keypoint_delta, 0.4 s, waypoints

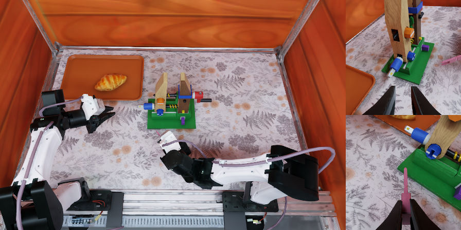R -4 847 340, -45 48 75, 80 -17 58, 9. L -197 749 415, 82 38 43, 41 13 -90, 15. Camera 957, 2 88 48, 100 -3 0

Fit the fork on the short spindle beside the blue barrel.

R433552495595449564588458532 L446512493481465561469474544
